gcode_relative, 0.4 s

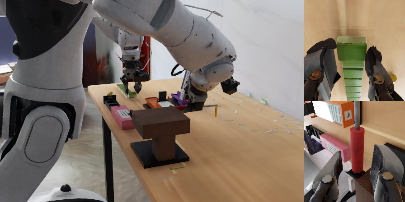R 352 -213 129, 11 70 -71, -3 -71 -71, 37. L 311 284 41, 1 1 -100, -100 1 -1, 34. Camera -75 -1043 442, 33 89 -31, 94 -34 0

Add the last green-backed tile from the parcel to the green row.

T1 G91 G1 X0.0 Y7.1 Z-7.3 A0.0 B0.0 C0.0 S35.8
T2 G91 G1 X0.1 Y0.5 Z-5.9 A0.0 B0.0 C0.0 S0.0
